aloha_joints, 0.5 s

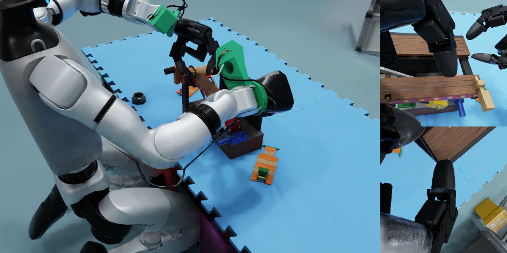R joints -36 -41 26 18 5 22 -1, 412 -138 185, 21 70 -69, 96 -2 27, 32, tips 5 66 126, 2 106 119, -42 46 51. L joints -79 44 -81 6 -41 13 -1, 318 -37 219, -36 -53 -77, -71 69 -14, 51, tips -8 -57 130, -9 -116 125, -46 -48 60. Camera -94 -681 655, 41 67 -62, 85 -53 0
[-1.384, 0.774, -1.411, 0.096, -0.721, 0.222, -0.021, 0.53, -0.008, -0.057, 0.130, -0.009, -0.116, 0.125, -0.046, -0.048, 0.060, -0.625, -0.719, 0.451, 0.309, 0.096, 0.378, -0.009, 0.33, 0.005, 0.066, 0.126, 0.002, 0.106, 0.119, -0.042, 0.046, 0.051]

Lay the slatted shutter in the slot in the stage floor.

[-1.312, 0.813, -1.407, 0.027, -0.703, 0.203, 0.121, 0.60, -0.008, -0.057, 0.130, -0.009, -0.116, 0.125, -0.046, -0.048, 0.060, -0.565, -0.682, 0.392, 0.322, 0.116, 0.484, -0.135, 0.41, 0.006, 0.067, 0.126, 0.003, 0.106, 0.119, -0.042, 0.046, 0.051]
